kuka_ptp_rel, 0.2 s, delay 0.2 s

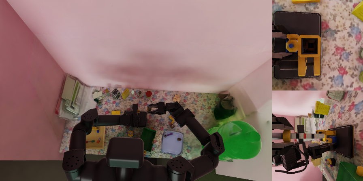R joints -40 -59 62 -95 137 0 -54, 423 -129 238, -1 90 -43, -100 -1 0, 32. L joints -58 16 -104 -84 133 7 65, 373 -21 36, 19 -1 -98, -1 -100 1, 36. Camera 65 -43 1399, 40 2 -92, 6 -100 1

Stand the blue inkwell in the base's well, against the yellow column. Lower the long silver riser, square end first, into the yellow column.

R: PTP_REL {A1 -0.06, A2 0.11, A3 0.01, A4 0.08, A5 -0.01, A6 -0.06, A7 0.01}
R: GRIP(0.0)
L: PTP_REL {A1 0.00, A2 -0.01, A3 -0.01, A4 0.05, A5 -0.02, A6 0.00, A7 0.01}
L: GRIP(48.7)
